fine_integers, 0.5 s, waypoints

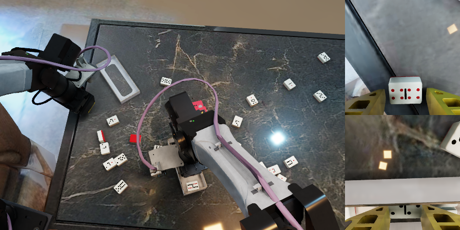R 256 -71 23, -4 10 -99, 84 54 2, 29. L 341 258 16, 18 -5 -98, -26 -96 0, 40. Camera 96 -82 729, 36 10 -93, 28 -96 0
25588,-7078,2315,-14612,-26888,-998,2888,34051,25783,1644,30753,-4122,2936,4003

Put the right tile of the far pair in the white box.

26307,-6449,2364,-14592,-26777,-557,2488,34051,25783,1643,30753,-4122,2936,4074
